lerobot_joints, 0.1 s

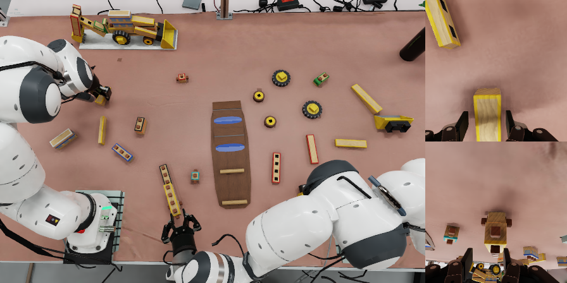R joints 87 48 25 -92 -80 106 -49, -12 179 89, 75 27 -60, -35 94 -2, 44. L joints -24 26 26 -133 -27 153 -142, 513 564 20, -1 0 -100, 25 97 0, 53. Camera -49 27 1057, 31 3 -95, 0 -100 -3
{"right_j1.pos": 87.0, "right_j2.pos": 47.6, "right_j3.pos": 24.6, "right_j4.pos": -91.9, "right_j5.pos": -79.8, "right_j6.pos": 106.3, "right_j7.pos": -49.4, "right_grip.pos": 50, "left_j1.pos": -24.3, "left_j2.pos": 25.9, "left_j3.pos": 26.3, "left_j4.pos": -132.7, "left_j5.pos": -26.8, "left_j6.pos": 153.0, "left_j7.pos": -142.2, "left_grip.pos": 60}

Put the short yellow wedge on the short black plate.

{"right_j1.pos": 86.9, "right_j2.pos": 47.6, "right_j3.pos": 24.6, "right_j4.pos": -91.9, "right_j5.pos": -79.8, "right_j6.pos": 106.3, "right_j7.pos": -49.4, "right_grip.pos": 49, "left_j1.pos": -23.6, "left_j2.pos": 26.5, "left_j3.pos": 25.5, "left_j4.pos": -132.5, "left_j5.pos": -27.9, "left_j6.pos": 154.1, "left_j7.pos": -141.3, "left_grip.pos": 60}
